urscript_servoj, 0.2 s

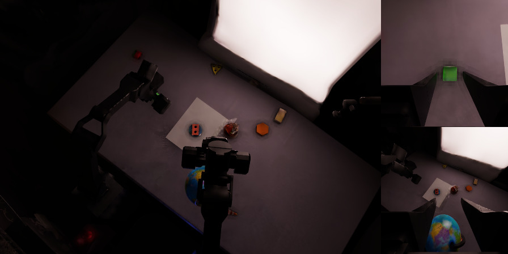R joints 34 92 105 -60 0 0, 343 -13 307, 55 38 -74, 57 -82 0, 50. L joints 13 111 74 -34 5 14, 413 334 30, 33 0 -94, -2 -100 0, 52. Camera 118 -104 1297, 22 18 -96, 65 -76 0
servoj([0.6013, 1.6080, 1.8261, -1.0515, -0.0052, -0.0004]) # right
rq_move(106) # right
servoj([0.2300, 1.9322, 1.2895, -0.6013, 0.0795, 0.2384]) # left
rq_move(101) # left

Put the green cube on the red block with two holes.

rq_move(107) # right
servoj([0.2274, 1.9426, 1.2839, -0.5835, 0.0740, 0.2243]) # left
rq_move(97) # left
